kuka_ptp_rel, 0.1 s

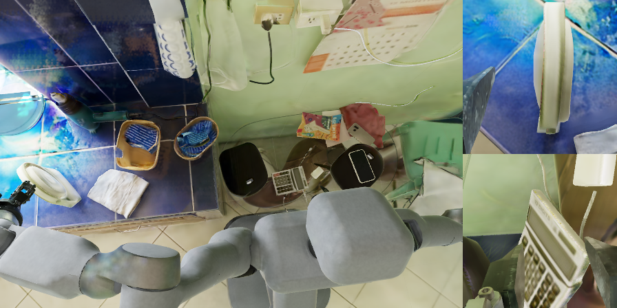R joints -74 21 -45 102 129 39 -27, 199 -249 131, 73 34 -59, -37 -53 -76, 41. L joints 58 64 42 -80 -143 24 36, 238 820 736, 51 42 -75, 64 -77 0, 75. Camera 63 222 1569, 25 -3 -97, -12 -99 0

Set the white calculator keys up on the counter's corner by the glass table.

R: PTP_REL {A1 -1.91, A2 4.21, A3 1.32, A4 -2.78, A5 3.71, A6 -0.75, A7 -4.94}
R: GRIP(39.7)
L: GRIP(74.6)
